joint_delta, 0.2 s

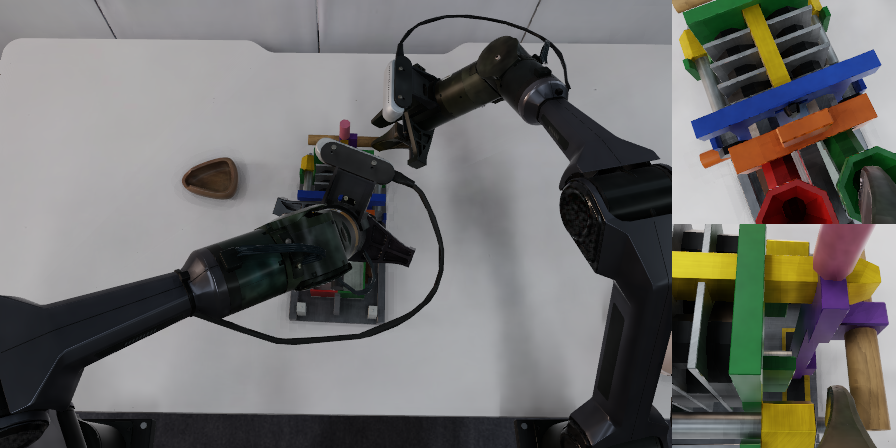R joints 12 129 -100 45 60 -97, 452 -73 134, 4 67 -74, 100 -6 0, 34. L joints -62 98 -75 24 49 -50, 259 -25 228, 45 -21 -87, -40 -92 1, 9. Camera -1 1 858, 38 0 -92, -1 -100 0

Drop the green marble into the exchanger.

R500500500500500500499 L500508512506483494491
